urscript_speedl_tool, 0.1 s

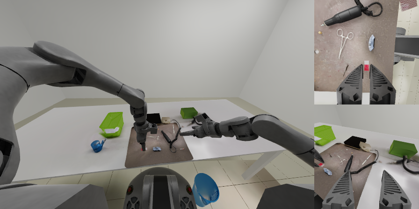R 225 496 467, -36 71 61, 86 0 51, 118. L -92 585 392, 0 100 0, 14 0 -99, 26. Base. Camera 609, 0 50 87, 100 0 0

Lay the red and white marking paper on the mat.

speedl(in_tool([0.000, 0.000, 0.000, 0.00, 0.00, 0.00]), a=5) # right
rq_move(4) # right
speedl(in_tool([0.001, 0.000, -0.176, 0.00, 0.00, 0.00]), a=5) # left
rq_move(197) # left
set_base([0.000, 0.000, 0.00])
